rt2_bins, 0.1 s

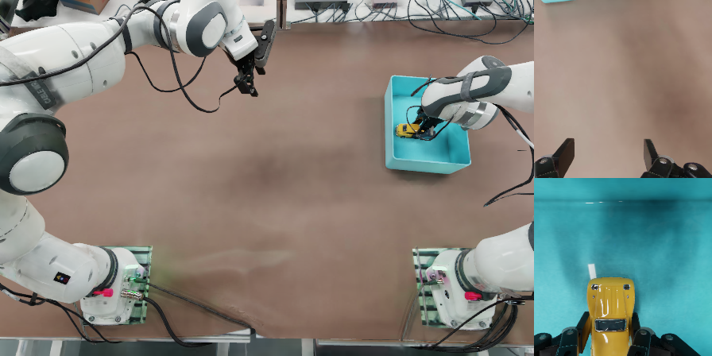R 480 -469 27, 1 17 -99, -99 11 1, 43. L 508 71 265, -8 -30 -95, -97 25 1, 70. Camera -65 20 1048, 34 3 -94, 1 -100 -3

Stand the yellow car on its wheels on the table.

0 128 128 128 128 128 128 248 128 128 128 128 128 128 45
